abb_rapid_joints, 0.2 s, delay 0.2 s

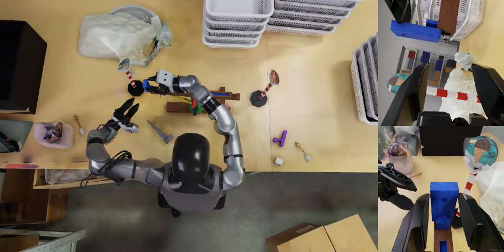R joints -111 -10 58 52 65 21 47, 330 198 284, 2 95 -31, 100 -2 1, 30. L joints -51 109 -84 10 8 -54 52, 274 258 208, 83 -56 -2, -14 -17 -97, 46. Camera -48 9 1340, 21 2 -98, 10 -100 0
T_ROB_R: MoveAbsJ [-111.2,-10.0,58.2,52.5,64.7,20.6,46.8], vmax, fine, tool0;
T_ROB_R: g_MoveTo 29.6;
T_ROB_L: MoveAbsJ [-50.7,108.9,-83.5,10.3,8.2,-53.5,52.4], vmax, fine, tool0;
T_ROB_L: g_MoveTo 46.0;

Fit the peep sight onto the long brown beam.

T_ROB_R: MoveAbsJ [-110.0,-10.4,58.2,50.6,64.7,20.0,45.7], vmax, fine, tool0;
T_ROB_R: g_MoveTo 27.8;
T_ROB_L: g_MoveTo 46.7;
